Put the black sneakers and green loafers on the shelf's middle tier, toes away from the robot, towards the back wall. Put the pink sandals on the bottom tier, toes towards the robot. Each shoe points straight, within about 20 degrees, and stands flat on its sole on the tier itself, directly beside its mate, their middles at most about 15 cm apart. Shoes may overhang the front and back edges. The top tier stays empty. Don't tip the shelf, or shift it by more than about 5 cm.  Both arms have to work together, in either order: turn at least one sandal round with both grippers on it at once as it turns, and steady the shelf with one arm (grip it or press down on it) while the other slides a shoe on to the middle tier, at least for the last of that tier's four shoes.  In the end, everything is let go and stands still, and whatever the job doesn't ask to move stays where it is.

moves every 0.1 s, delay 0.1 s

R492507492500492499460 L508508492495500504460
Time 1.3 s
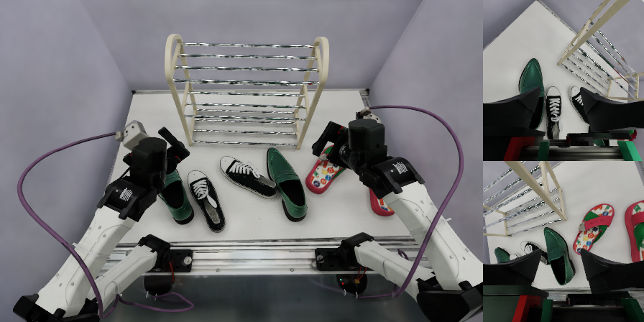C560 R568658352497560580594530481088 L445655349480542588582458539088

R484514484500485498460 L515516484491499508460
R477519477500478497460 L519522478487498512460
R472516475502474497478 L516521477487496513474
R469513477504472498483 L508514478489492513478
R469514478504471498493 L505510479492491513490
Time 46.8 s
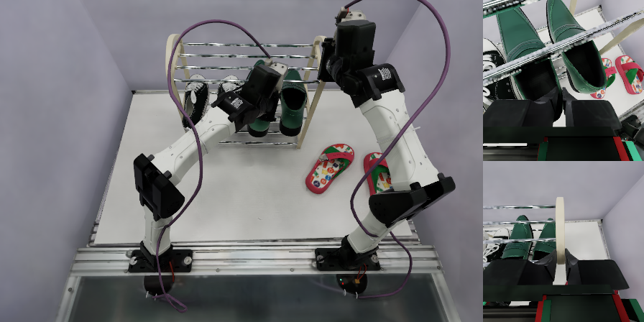C560 R562618397506539592600496495017 L526647383542554572589492454009

L506487503504503496517
L506488503504503496515
L505495497500503497500
L501504493497503500500
L500507492496503501500
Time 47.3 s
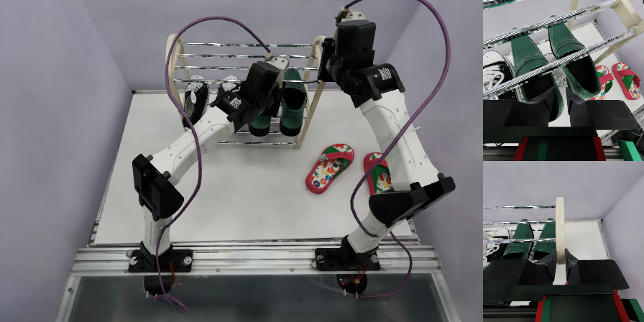C560 R562618397506539592600496495017 L527642386544547576588492453024

L500507493496502501500
L500507493496502501500
L499508494496501501500
L499499495498501500500
L499490496501500499500
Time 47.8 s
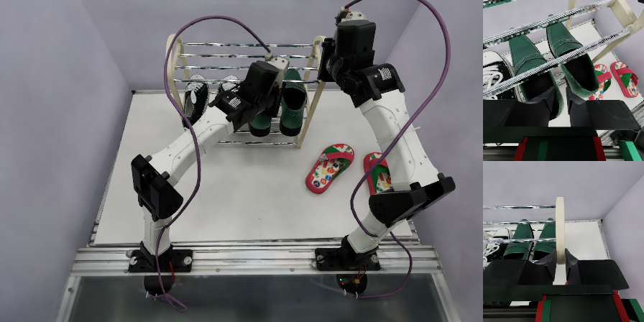C560 R562618397506539592600496495017 L527642385546548575587491451024

L499481498503500497500
L499475500505499497500
L499474502506498497500
L499474501506498496500
L498476500506497497500
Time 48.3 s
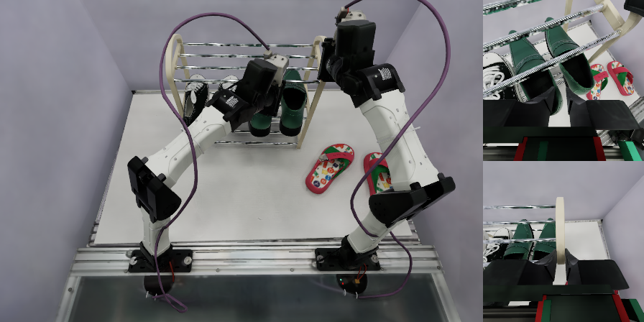C560 R562618397506539592600496495017 L527639383548546574586490450024

L498476499506497497500
L499478499506497497500
L500481499506497497500
L501483499506497497500
L502484499506497497500
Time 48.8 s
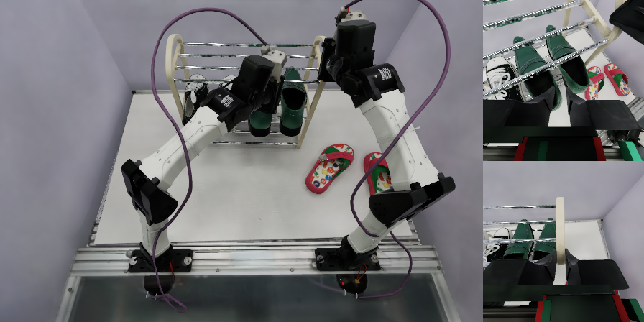C560 R562618397506539592600496495017 L526633381550542576586489449024

L502489501505497498500
L502493503504497499500
L502497505504497500500
L502499505503497500500
L502499505503497500500
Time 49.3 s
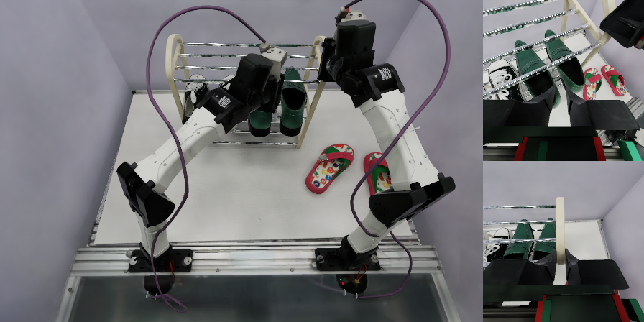C560 R562618397506539592600496495017 L526631380551540576585489449024

L502497505503497500500
L501497505503497500500
L501499505502497500500
L500500504
L500502503
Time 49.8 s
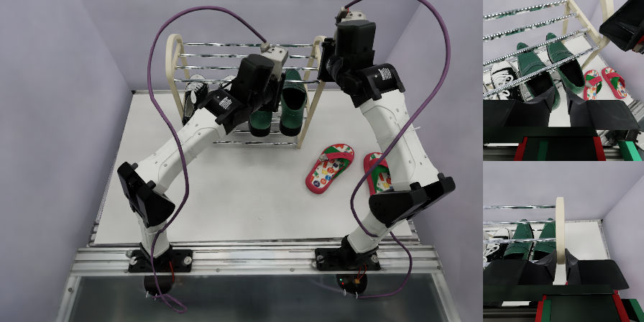C560 R562618397506539592600496495017 L526629381549537579586490451024

L501503502
L501504501
L502504501
L502504500
L502504500
L502503500
L501503501
R500500500500500500539 L501499496506505502540
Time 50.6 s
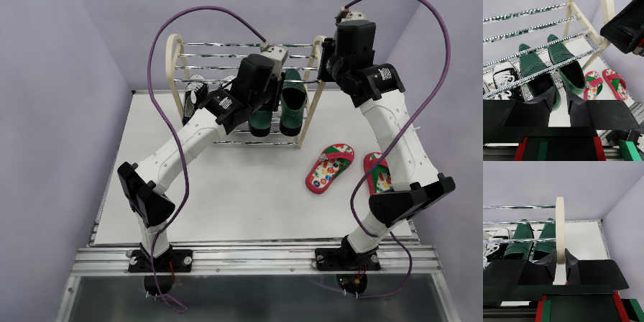C560 R562618397506539592600496495017 L526629381549537579587490451024

R500500500500500500539 L500494490512510504540
R501500500500500500535 L499491484517515505535
R504499501501503500500 L497477479522518503508
R505494487501504500500 L498464479525518500505
R504488473501504500500 L500462481525518499500
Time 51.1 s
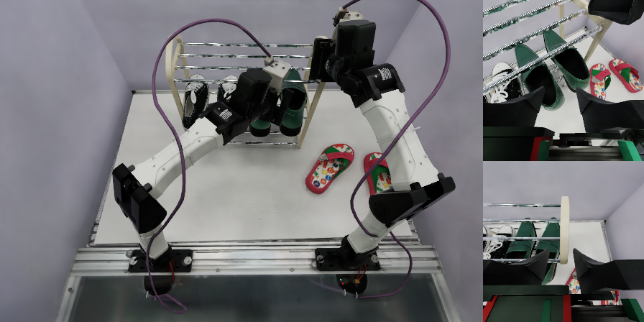C560 R560618397502540592600497500055 L526636378554535577581502442070

R505485464501504500500 L502468484522516499500
R507487457498510505533 L504479483522517501500
R511495456496518509533 L503487481522518502500
R514509461492524512523 L502491478524519503500
R516519465489527514500 L502488477526520502500
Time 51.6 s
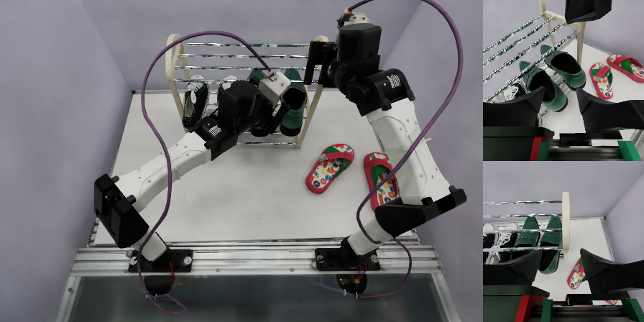C560 R559615386505541591600502493088 L526634372568520571567521429070

R519522468489528515500 L503486477527520502500
R523520469490529516500 L503487477528521502500
R523520472491530516500 L503491477528521502500
R523520473491530515500 L501496477527521502500
R524521475491529515500 L501499477527521502500
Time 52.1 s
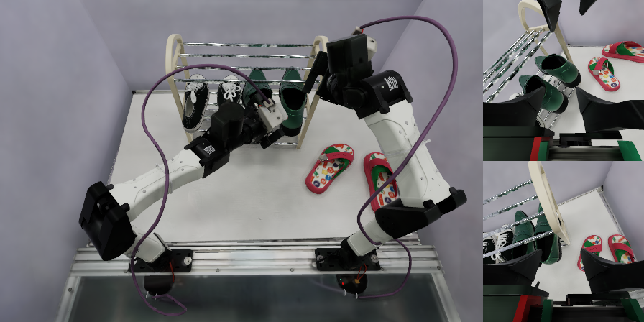C560 R563624377520555581592517466088 L527640364582509557548544424070

R524524478491529514500 L500500478527521502500
R525529481490529514500 L498503479528520501500
R527532483489529513500 L497505480528520501500
R530536485488530513500 L497507479528520501500
R529540486486529513500 L497507479528520501500
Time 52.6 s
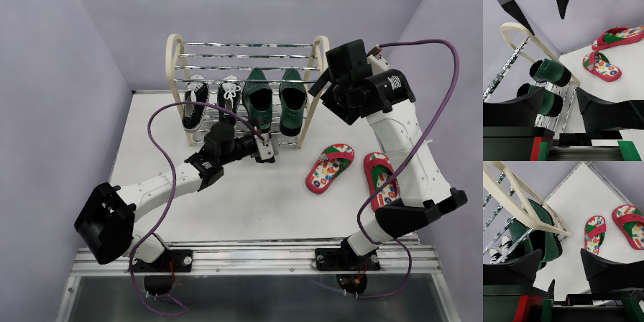C560 R568631372529566569574530440088 L528649356592503538527565429070

R526542487486528514500 L497512480527520501500
R524543487486527514500 L497519481526521502500
R524543487486526514500 L497526482526521503500
R523543487486526515500 L496530482525521503500
R523542489486526515500 L496530481525521502500
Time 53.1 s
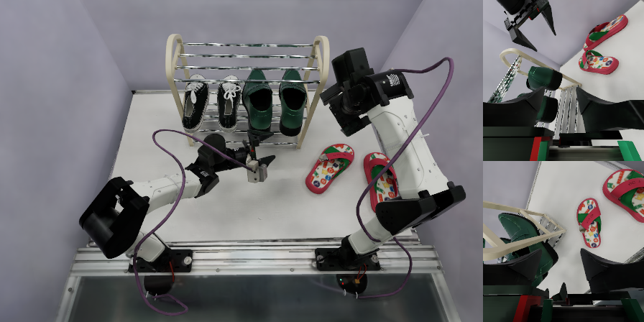C560 R576644370532580551548533419088 L527659350599499517510583445070

R523543489486526515500 L495530481526521501500
R522543490486525514500 L494530482526521501500
R521544489486525514500 L492531482526521501500
R520543490486525514500 L491531483525521500500
R520542492487526515500 L490533482525521500500
